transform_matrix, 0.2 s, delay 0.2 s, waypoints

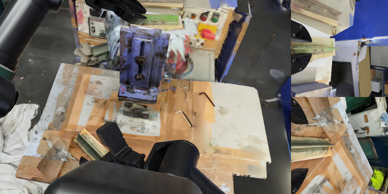R 375 142 36, 46 61 -64, 80 -61 0, 89. L 654 68 339, 15 -83 -53, -98 -18 0, 23. Camera -6 -10 841, 60 3 -80, 15 -99 7
right matrix: 0.390 0.796 0.463 0.375 0.510 -0.605 0.612 0.142 0.767 -0.002 -0.641 0.036; gripper: 0.089
left matrix: 0.096 -0.984 0.152 0.654 -0.524 -0.180 -0.833 0.068 0.846 0.000 -0.533 0.339; gripper: 0.023

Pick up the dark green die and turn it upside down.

right matrix: 0.387 0.800 0.459 0.387 0.516 -0.601 0.611 0.159 0.764 0.000 -0.645 0.016; gripper: 0.086
left matrix: 0.089 -0.984 0.154 0.654 -0.522 -0.178 -0.834 0.069 0.848 -0.007 -0.530 0.341; gripper: 0.032
